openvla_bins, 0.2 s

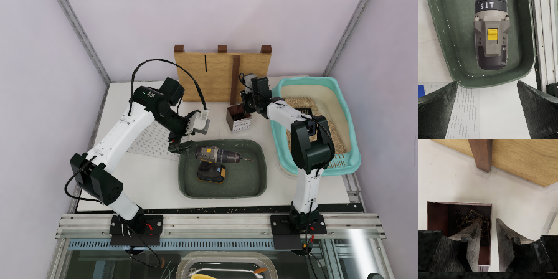R 169 -152 1069, -25 -27 93, 94 -30 16, 21. L -66 11 821, 63 50 59, -19 84 -51, 85. Camera 949, -3 -51 -86

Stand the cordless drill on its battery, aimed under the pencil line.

135 124 94 128 129 130 65 128 128 128 128 128 128 252
